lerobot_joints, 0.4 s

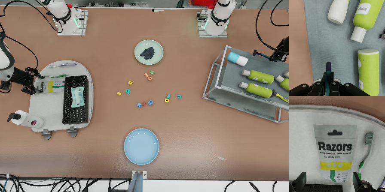R joints -8 15 -9 -130 38 129 39, 490 -576 87, -1 46 -89, -100 -9 -3, 88. L joints 0 -18 21 -138 5 118 -50, 408 678 268, -2 -1 -100, 92 -40 -1, 9. Camera 882 21 1035, -33 0 -95, 0 100 1
{"right_j1.pos": -8.1, "right_j2.pos": 14.9, "right_j3.pos": -8.7, "right_j4.pos": -129.9, "right_j5.pos": 38.4, "right_j6.pos": 129.3, "right_j7.pos": 39.3, "right_grip.pos": 99, "left_j1.pos": -0.4, "left_j2.pos": -18.0, "left_j3.pos": 21.0, "left_j4.pos": -137.9, "left_j5.pos": 5.2, "left_j6.pos": 118.3, "left_j7.pos": -50.5, "left_grip.pos": 11}

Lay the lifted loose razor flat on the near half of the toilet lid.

{"right_j1.pos": -3.1, "right_j2.pos": 9.2, "right_j3.pos": -7.1, "right_j4.pos": -134.0, "right_j5.pos": 36.3, "right_j6.pos": 131.0, "right_j7.pos": 48.9, "right_grip.pos": 100, "left_j1.pos": -2.4, "left_j2.pos": -21.4, "left_j3.pos": 16.4, "left_j4.pos": -136.6, "left_j5.pos": 3.7, "left_j6.pos": 113.8, "left_j7.pos": -58.5, "left_grip.pos": 0}
